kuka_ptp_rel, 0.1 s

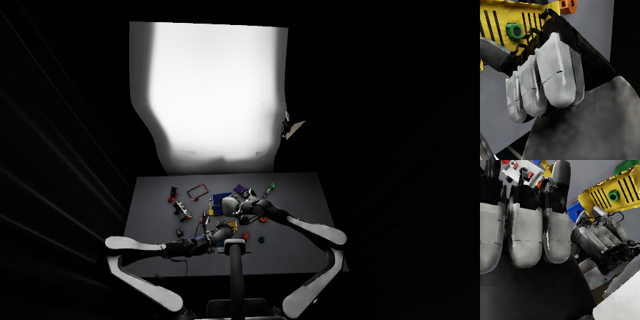R joints -11 -67 57 -153 29 37, 449 -37 181, 23 -20 -95, -18 -97 16, 90, tips 25 135 74, 29 17 84, 25 75 10, 40 75 -2, 55 74 -17. L joints 42 -60 37 -20 -15 156, 361 70 88, 20 11 -97, 17 -98 -8, 2, tips 35 -87 65, 34 -56 67, 16 -73 11, 30 -72 -4, 44 -72 -18. Camera -43 -9 1192, 62 -3 -79, -2 -100 3

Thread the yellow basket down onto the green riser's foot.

R: GRIP(94.9)
L: PTP_REL {A1 0.00, A2 0.11, A3 0.09, A4 1.73, A5 0.16, A6 -1.78}
L: GRIP(0.0)
